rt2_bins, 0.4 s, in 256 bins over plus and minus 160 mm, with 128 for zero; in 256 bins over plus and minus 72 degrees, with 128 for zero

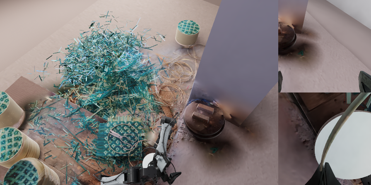R -74 48 196, -2 4 -100, 90 -43 -3, 3. L -163 65 527, -62 -76 -20, -77 53 36, 98. Camera -146 426 1751, 27 -47 -84, -87 -49 0

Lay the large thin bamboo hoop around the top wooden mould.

0 74 108 119 128 131 152 255 128 128 129 128 129 128 1
